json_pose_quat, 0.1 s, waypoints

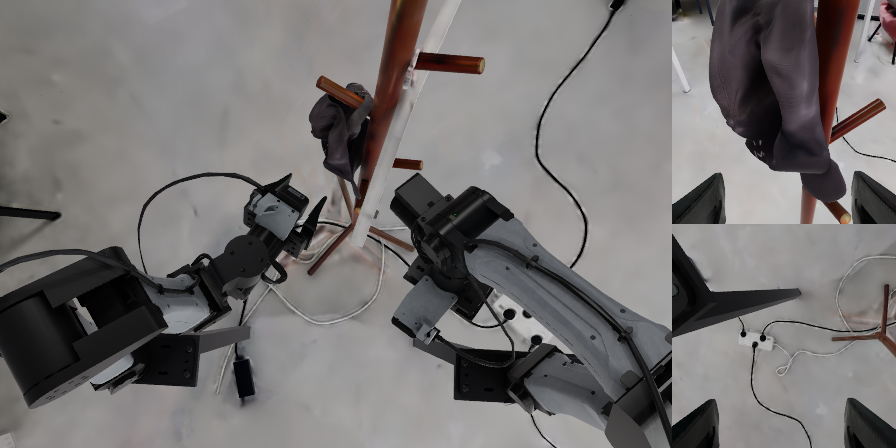R 120 -172 1074, -30 -9 -95, 53 81 -24, 63. L 271 49 1062, 82 -48 -30, -51 -86 -2, 63. Camera 87 -11 1833, 17 1 -98, 5 -100 0
{"right": {"position": [0.120, -0.172, 1.074], "rotation": [0.130, -0.295, -0.943, 0.086], "gripper": 0.063}, "left": {"position": [0.271, 0.049, 1.062], "rotation": [0.148, 0.776, -0.218, 0.572], "gripper": 0.063}}

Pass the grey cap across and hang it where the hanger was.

{"right": {"position": [0.120, -0.171, 1.075], "rotation": [0.131, -0.294, -0.943, 0.084]}, "left": {"position": [0.265, 0.054, 1.073], "rotation": [0.151, 0.773, -0.212, 0.579], "gripper": 0.064}}
